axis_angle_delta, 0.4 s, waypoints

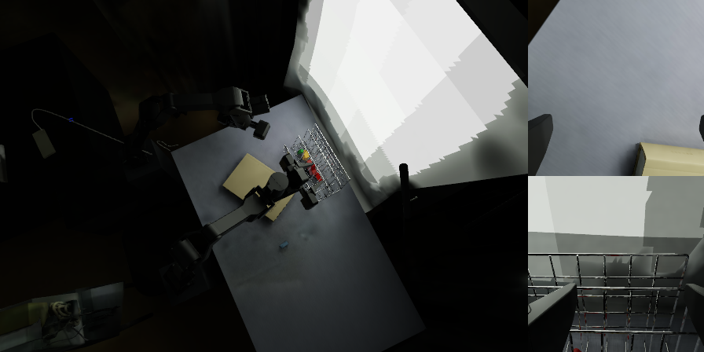R 564 -133 186, 97 5 -24, 6 -100 0, 63. L 430 145 94, 12 -1 -99, 64 -77 8, 85. Camera 293 -323 1193, 11 24 -96, 91 -42 -1

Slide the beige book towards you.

right position: -1.1 -0.1 0.9; rotation: 0.81 0.58 0.05 0.5; gripper: 6.9
left position: 0.0 0.0 0.0; rotation: -0.05 -0.83 -0.56 0.1; gripper: 8.6
